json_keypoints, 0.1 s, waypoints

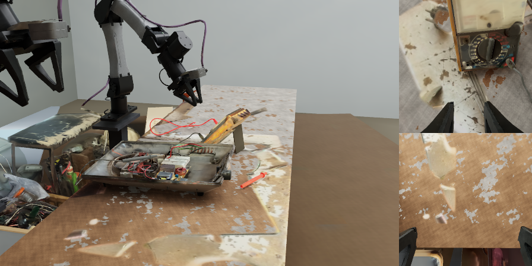R 278 -443 316, 49 1 -87, 2 -100 0, 90. L 344 262 137, 61 -17 -77, -37 -93 -8, 26. Camera 671 -977 448, -23 92 -31, 97 25 0
{"right": {"points": [218.4, -443.7, 420.2, 276.4, -388.2, 315.5, 278.7, -497.7, 316.1]}, "left": {"points": [270.4, 282.9, 229.3, 335.6, 241.1, 134.8, 352.4, 283.6, 138.7]}}

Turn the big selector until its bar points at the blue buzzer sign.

{"left": {"points": [290.9, 252.7, 196.3, 362.5, 210.0, 107.0, 379.0, 251.6, 111.8]}}
